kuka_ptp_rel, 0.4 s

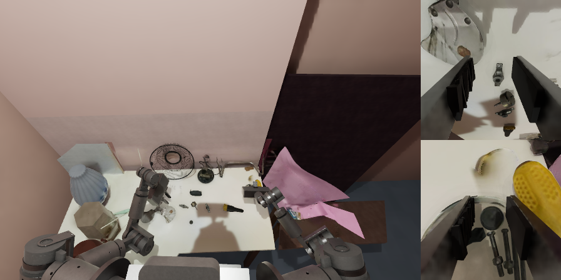R joints 124 -61 -118 -90 6 77 38, 600 -320 24, 71 1 -71, 0 -100 0, 28. L joints 47 103 -85 -83 -6 125 -111, 463 218 88, -6 -30 -95, 98 -21 0, 32. Camera -86 -64 1299, 65 2 -76, 3 -100 -1

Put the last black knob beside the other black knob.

R: PTP_REL {A1 -0.09, A2 -0.15, A3 -0.19, A4 0.40, A5 -0.21, A6 -0.42, A7 0.19}
R: GRIP(27.3)
L: GRIP(31.8)
